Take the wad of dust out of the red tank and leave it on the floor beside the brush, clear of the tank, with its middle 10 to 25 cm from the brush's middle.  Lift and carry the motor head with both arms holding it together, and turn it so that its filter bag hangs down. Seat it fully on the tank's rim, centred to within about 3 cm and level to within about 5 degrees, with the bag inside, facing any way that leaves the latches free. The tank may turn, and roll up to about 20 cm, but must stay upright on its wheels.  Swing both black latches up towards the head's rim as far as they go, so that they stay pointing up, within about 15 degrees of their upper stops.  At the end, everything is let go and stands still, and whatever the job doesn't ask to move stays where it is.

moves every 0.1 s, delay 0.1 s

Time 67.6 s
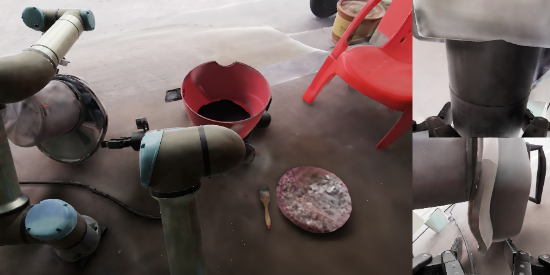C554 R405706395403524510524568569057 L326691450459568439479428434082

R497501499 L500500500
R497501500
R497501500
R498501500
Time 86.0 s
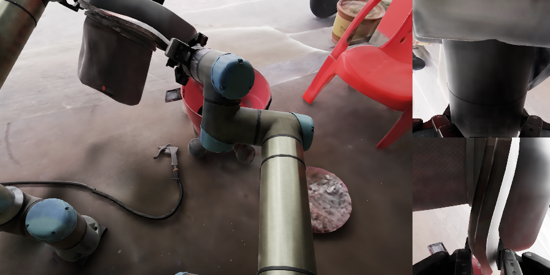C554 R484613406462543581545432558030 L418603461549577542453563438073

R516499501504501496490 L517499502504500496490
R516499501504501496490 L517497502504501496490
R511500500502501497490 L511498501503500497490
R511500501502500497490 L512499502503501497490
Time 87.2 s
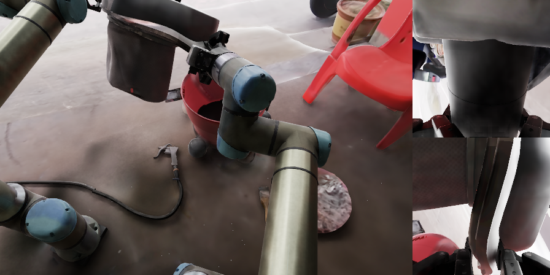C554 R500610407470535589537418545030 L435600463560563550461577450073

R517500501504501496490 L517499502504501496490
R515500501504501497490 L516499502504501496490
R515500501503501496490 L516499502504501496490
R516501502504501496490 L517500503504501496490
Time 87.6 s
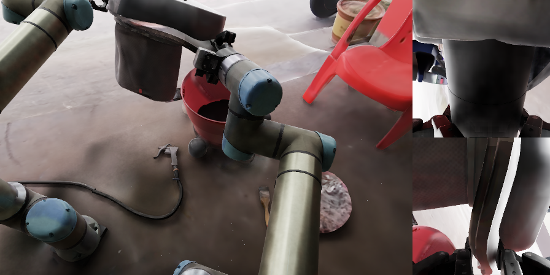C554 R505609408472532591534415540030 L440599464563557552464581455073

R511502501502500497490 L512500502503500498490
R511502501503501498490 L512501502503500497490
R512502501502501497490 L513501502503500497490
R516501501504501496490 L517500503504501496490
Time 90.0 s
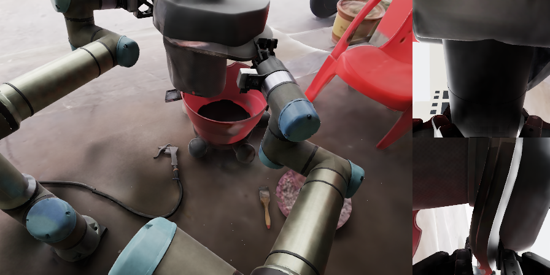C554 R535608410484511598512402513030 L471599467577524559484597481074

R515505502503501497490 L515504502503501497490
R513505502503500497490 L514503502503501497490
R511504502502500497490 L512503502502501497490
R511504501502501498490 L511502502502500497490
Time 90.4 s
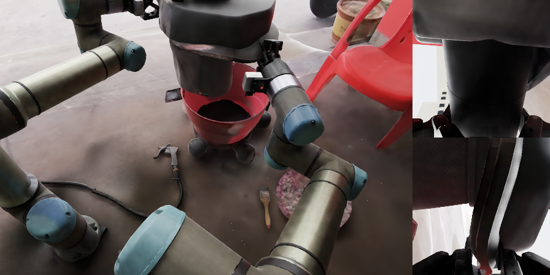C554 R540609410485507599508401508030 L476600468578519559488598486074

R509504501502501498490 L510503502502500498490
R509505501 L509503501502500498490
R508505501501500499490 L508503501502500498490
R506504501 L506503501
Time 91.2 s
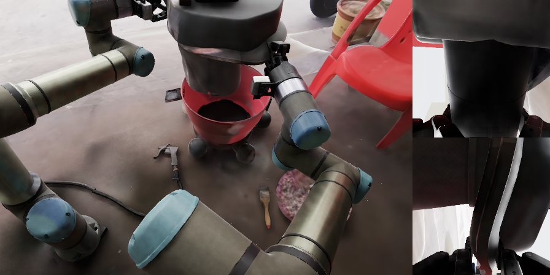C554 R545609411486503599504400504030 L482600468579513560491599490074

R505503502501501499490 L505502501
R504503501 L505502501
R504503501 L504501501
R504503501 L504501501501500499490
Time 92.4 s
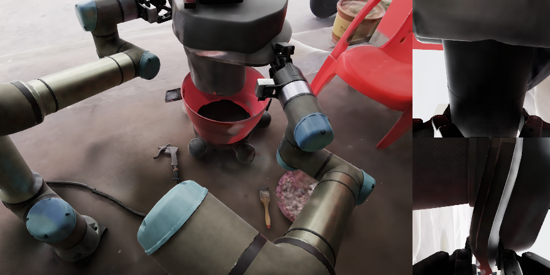C554 R549610411487501599502400501030 L485601469580509559494600493074

R503502501501501499490 L503501501
R502503501 L503501501
R502503501 L502502501
R501503501 L502502501
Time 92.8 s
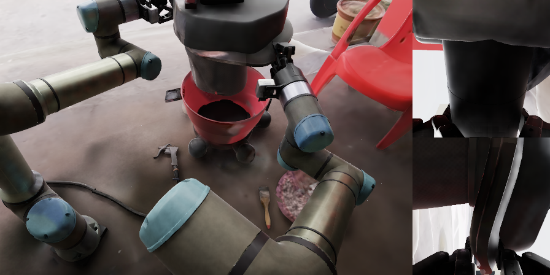C554 R549610411488500599501400500030 L486601469580508559495600494074

R501502500
R501502500
R500502500
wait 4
R500507501 L500505500501500499490
R500512501501500499490 L500511500501500498490
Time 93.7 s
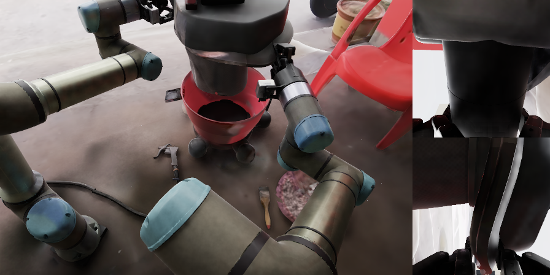C554 R550611411488500599501400500030 L486601469580507559495600494074

R500517501502500498490 L500516500502500498490
R500517501 L500517500
R500516501502500499490 L500516500502501499490
R500516501 L499516500
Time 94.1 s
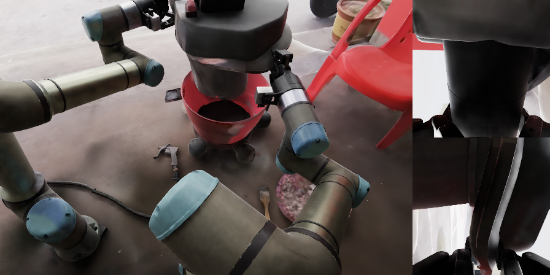C554 R550615411488498599499400498030 L486605469580505559497600496074

R499516501501500499490 L499516500
R500517501 L499518500500500499490
R500516501 L500518500
R500517501501500499490 L500518500
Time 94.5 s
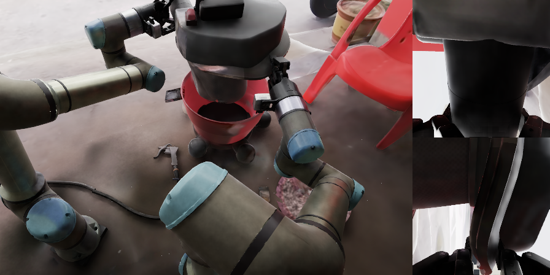C554 R550622412488497599498400497030 L486612469581503559498600498074

R499517501 L500517500501500500490
R500517500 L500518500
R500513500 L500514500
R500513500 L500514500
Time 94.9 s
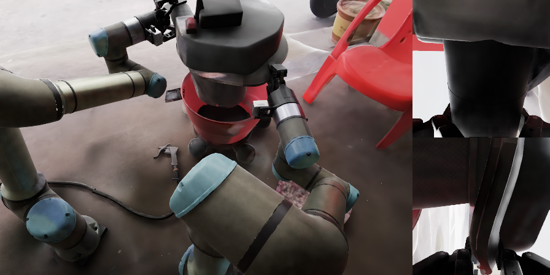C554 R550627412488496599497400496030 L486617470581501559499600499074

R500514500 L500515499
R500517500 L500518499
R500517500 L500518499
R500517501 L500518500
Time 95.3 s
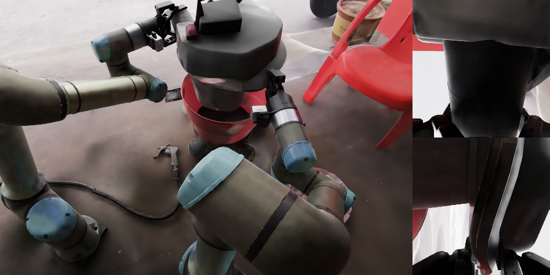C554 R550633412488496599497400496030 L486623470581501559499600499074

R500517500 L500518500
R500517500 L500518499
R500515500 L500516499
R500515500 L500516499
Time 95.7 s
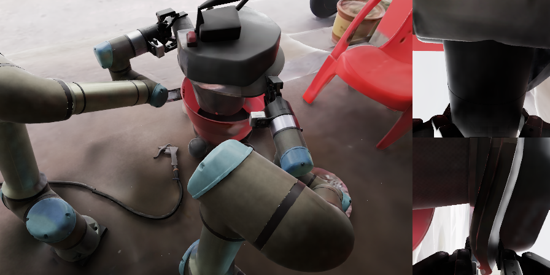C554 R550639412488496599497400496030 L486628470581501559499600499074

R500516500 L500517499
R500517500 L500519499
R500517500 L500518499
R500517500 L500518500
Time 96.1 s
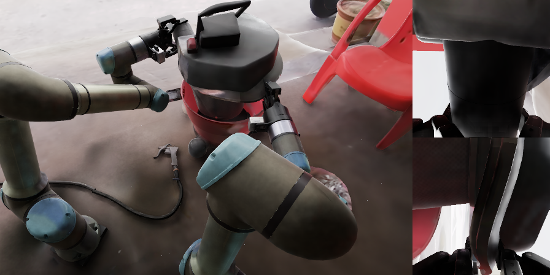C554 R550644412488496599497400496030 L486634470581501559499600499074

R500517500 L500518499
R500516500 L500517499
R500513500 L500514499
R500512500 L500513500
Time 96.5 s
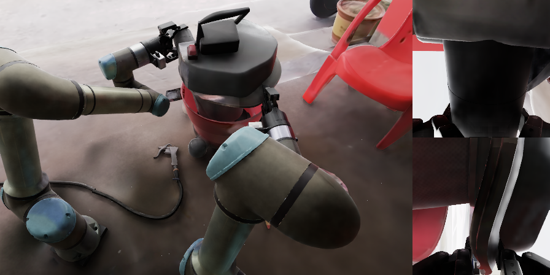C554 R550650412488496599497400496030 L486640470581501559499600499074

R500511500 L500512499
R500511500 L500513499
R500510500 L500511499
R500509500 L500511500
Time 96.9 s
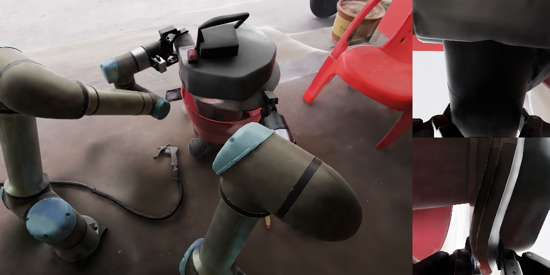C554 R550654412488496599497400496030 L486644470581501559499600499074

R500509500 L500510499
R500508500 L500509499
R500507500 L500508499
R500506500 L500507499
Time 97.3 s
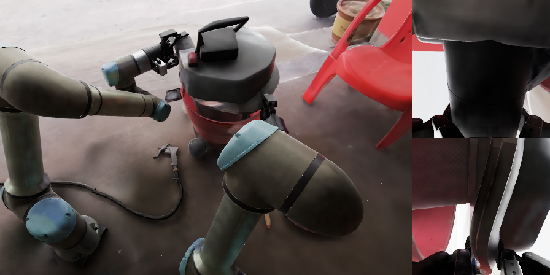C554 R550657412488496599497400496030 L486647470581501559499600499074

R499506500 L500507499
R499505500 L500507499
R500505500 L500506499
R500503500 L500505499
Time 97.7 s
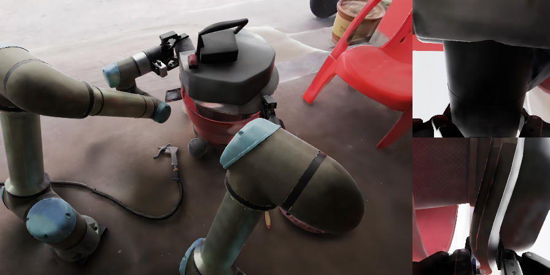C554 R550658412488496599497400496030 L486648470581501559499600499074

R500503500 L500504499
R499503500 L500504499
R499504500 L500505499
R500504500 L500505499
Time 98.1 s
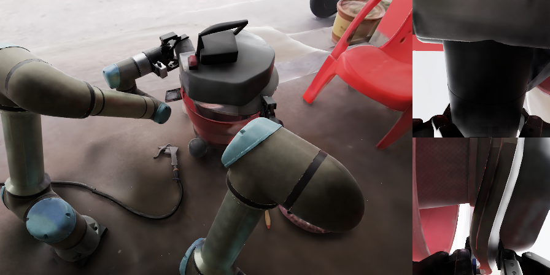C554 R550659412488496599497400496030 L486649470581501559499600499074

R500503500 L500504499
R500503500 L500504499
R499503500 L500504499
R499504500 L500505499
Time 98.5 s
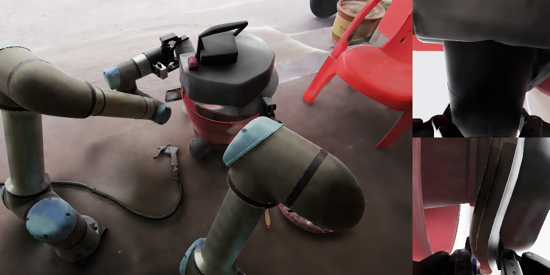C554 R550660412488496599497400496030 L486650470581501559499600499074

R499504500 L500505499
R500504500 L500505499
R500503500 L500504499
R499503499 L500504499
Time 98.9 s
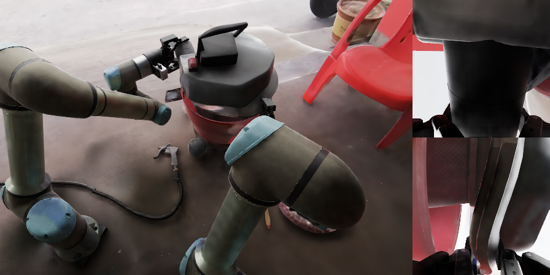C554 R550662412488496599497400496030 L486652470581501559499600499074

L500503499
L500502499
hold
hold
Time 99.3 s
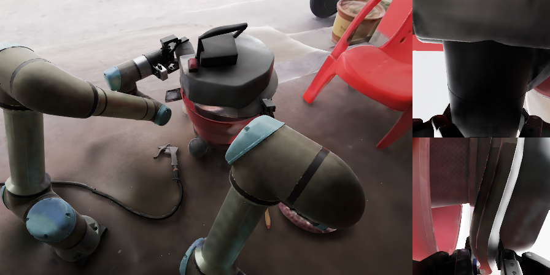C554 R550662412488496599497400496030 L486652470581501559499600499074

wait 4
R500502500 L500506499500500499490
R500504500500499499490 L500509499
R500506500499499498490 L500512499499500498490
R500505500 L500511499
R500504500 L500510500
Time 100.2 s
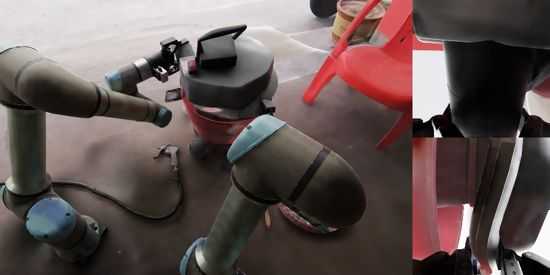C554 R550663412488497599496400496030 L486655470580500559501600499074

R500503500 L500508499499501500490
R499503500499500499490 L500508499498501500490
R499503500 L500507499
R499503500 L500507499
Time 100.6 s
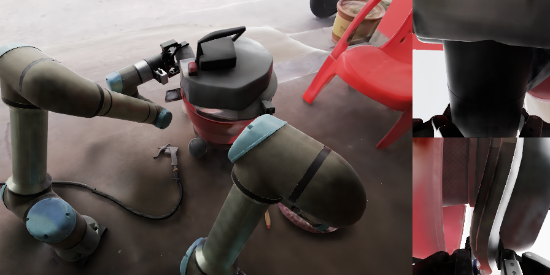C554 R550664412487498599495400497030 L486657470581500559501600498074

R499502500 L499506499499500499490
R499502500 L499506499
R499502500 L500506499
R499503500499500499490 L500506500
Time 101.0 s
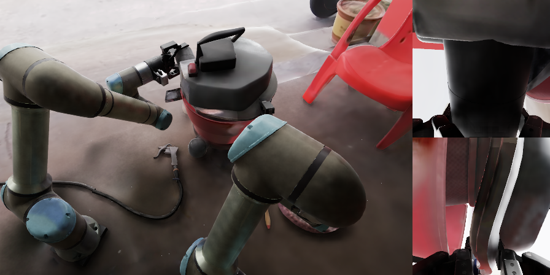C554 R550665412488498599494400497030 L486658470581500559503600497074

R499502500 L500506500
R499502500 L500505499
L500503499
R499501500 L500504499499500499490
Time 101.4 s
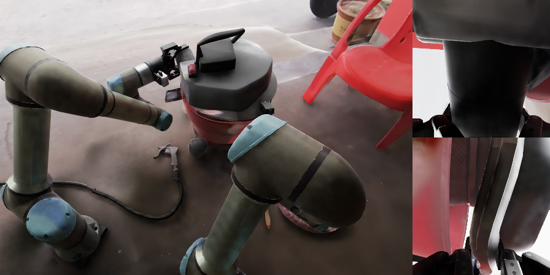C554 R550666412488499599493400498030 L486660470581500559503600496074

L500504499
R499502500 L500504499
R499502500 L500504499
R499502500 L500505499
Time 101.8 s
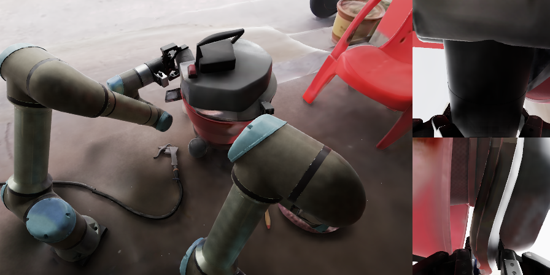C554 R550666412488499599493400498030 L486660470581500559504600496074

R499502500499500499490 L500505499
L500505499
R499502500 L500505499
L500503499
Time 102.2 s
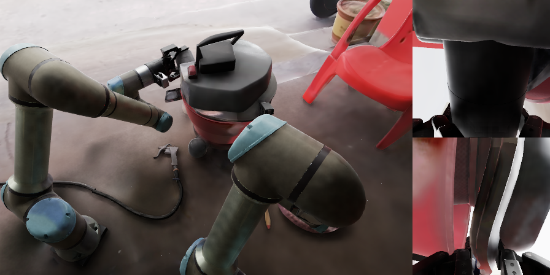C554 R550667412488500599492400499030 L486662470581500559504600496074

L500502499
L500502499
L500502499
L500502499
L500502499
L500502499
L500502499
L500502499
L500503499
L499504500499500500490
L499504500
R498500500499499499490 L499505500499500499490
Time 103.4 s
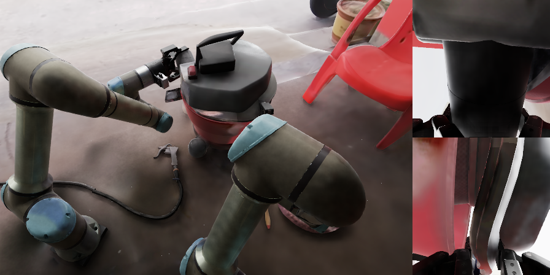C554 R550667412488500599492400499030 L486662470581499559504600495074

R498500501 L499505500
R498500501 L498504500
L499503500499501500490
L499503500
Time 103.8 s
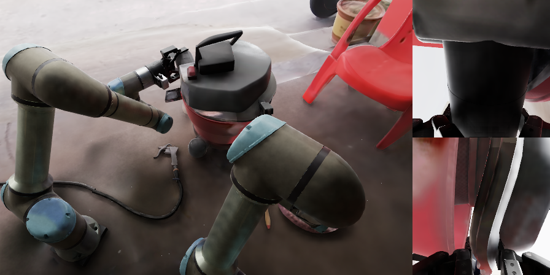C554 R550667412488501599491400500030 L486663470580499559505600495074

R498500501499500499490 L499504500
L499504501
L499503501499500499490
L500503500
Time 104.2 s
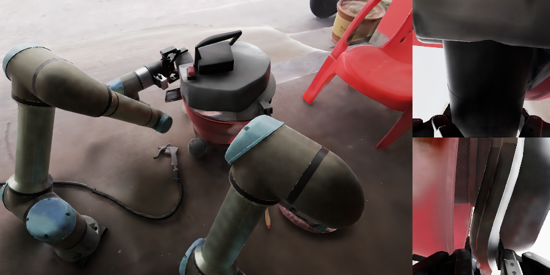C554 R549667413488502599491400501030 L485664470581499559505600494074

L500503499
L500503499
R499500500499500499490 L500503500
L500504500499500500490
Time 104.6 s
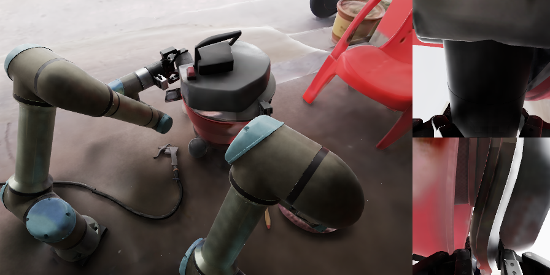C554 R549667413488502599490400501030 L485665470581499559506600493074

L500505500
L500504499499500499490
R499500499500500499490 L500504499
L500503499
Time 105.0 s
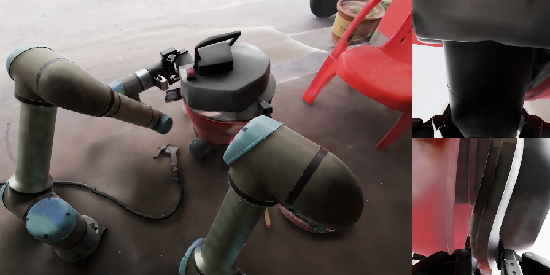C554 R549667413488503599490401502030 L485666470581499559507599493074

L500503499
R500499500499500499490 L500504499499500499490
L500504499
L500504499
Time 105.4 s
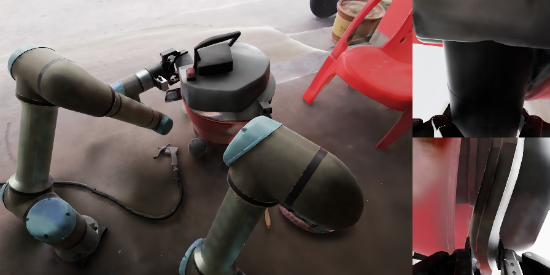C554 R549667412488504599489401502030 L485667470581498559508599492074

L500502499
L500502499
L500502499
L500502499
L500502499
L500502500
L500502500
L500502499
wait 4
R501500497500500500514
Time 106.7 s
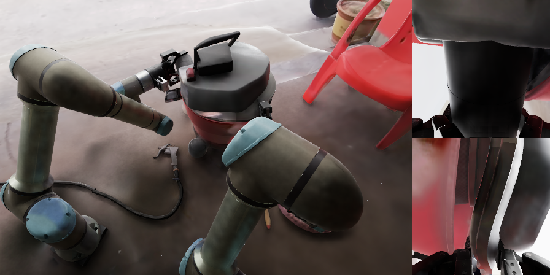C554 R549667412488504599488401503030 L485667470581498559509599492074

R502500495500500500508 L500502500
R504499491500500500508 L500502500
R506499490 L499502501
R508499490 L498501502
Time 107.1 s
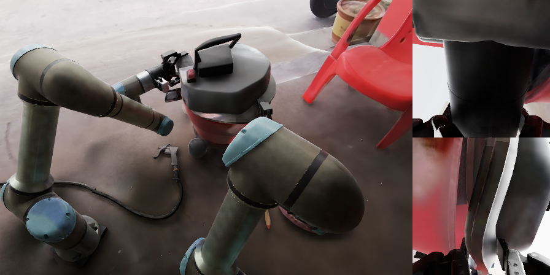C554 R549667410487505599488401503038 L486668470581498559508599492074

R500500500 L500500500
R500500500 L500500500
R501501500 L500495500
R499503501 L498495501
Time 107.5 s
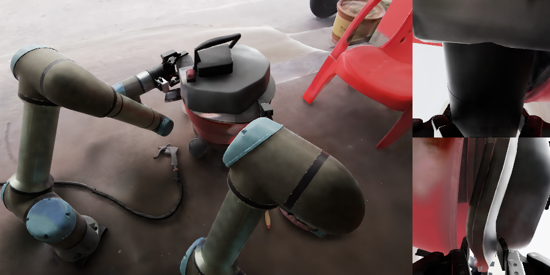C554 R549667410488505599488401503038 L485668470581498559508599492074

R501503500 L500495500
R501503500 L499492501
R502503499 L499492501
R501503499 L499494500
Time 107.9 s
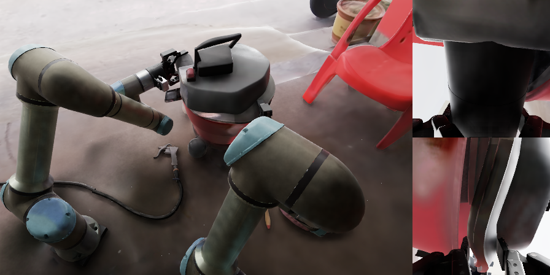C554 R549668410488504599488401503038 L485666470581499559508599491074

R502503500
R502503500 L499498501
R502503500 L499498501
R501503500 L499499501
R501502500
R501502500
R502501501496500498500
R502499501494500495500
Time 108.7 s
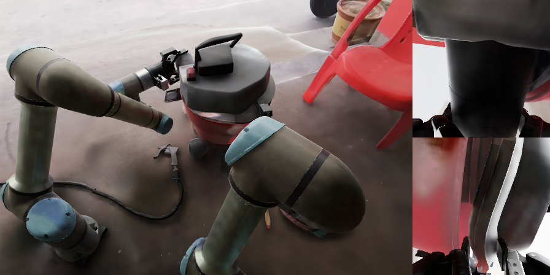C554 R549668410488504599487401503037 L485666470581498559508599492074

R504499500492500491500
R505498499492500490500
R506498499491500489500
R507497498492500489500 L498500501
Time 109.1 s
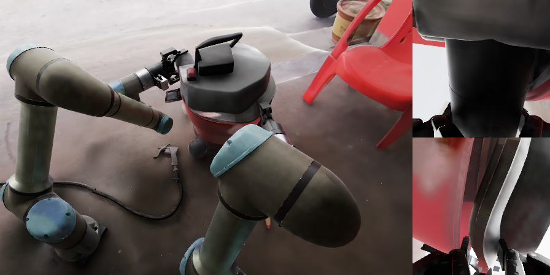C554 R550668410488514598479403511038 L485666470581498559508599491074

R500500500500500500500 L500500500
R500500500 L500500500
R496505502505500507500 L499496501
R497501501505500506500 L499491500
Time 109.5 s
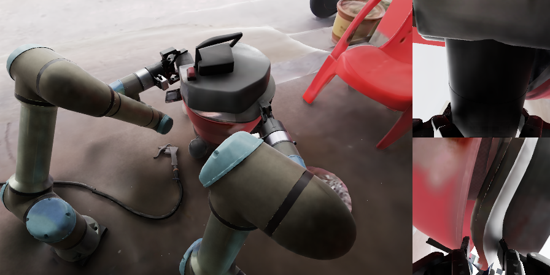C554 R550669410489518598474405515038 L485665471580498559508599492074

R499502500 L500491499
R501502499 L500495500
R501502498 L499499501
R501502499
